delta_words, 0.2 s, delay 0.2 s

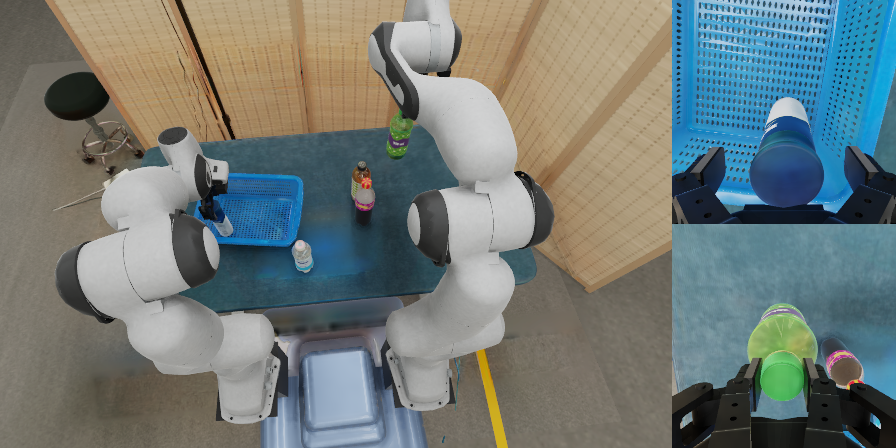R 178 746 770, -1 100 1, 7 2 -100, 28. L -399 987 607, -1 100 2, 8 2 -100, 81. Camera 1162, -2 88 48, 100 2 0

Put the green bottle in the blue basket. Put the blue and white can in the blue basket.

R left 69 up 6 near 40 tipnear 1 cw 1 close 28 L left 1 up 57 near 19 tipnear 1 close 1
